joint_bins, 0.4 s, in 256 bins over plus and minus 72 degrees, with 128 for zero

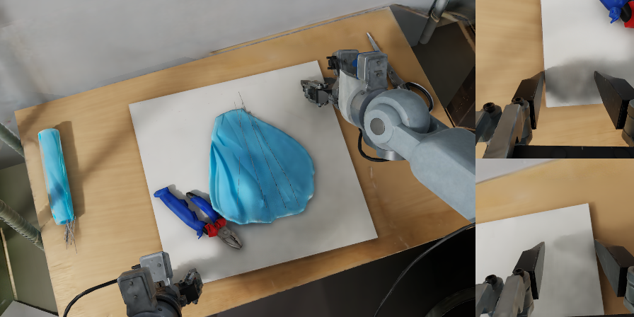R joints -12 47 -37 71 95 -24 23, 709 -259 18, 67 14 -73, -2 -98 -21, 48. L joints -38 -61 119 -120 -144 -29 -31, 414 80 17, 49 -23 -84, -5 -97 23, 47. Camera 166 46 1143, 35 -10 -93, -27 -96 0

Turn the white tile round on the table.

130 129 126 124 125 126 121 116 134 129 122 126 131 122 120 115
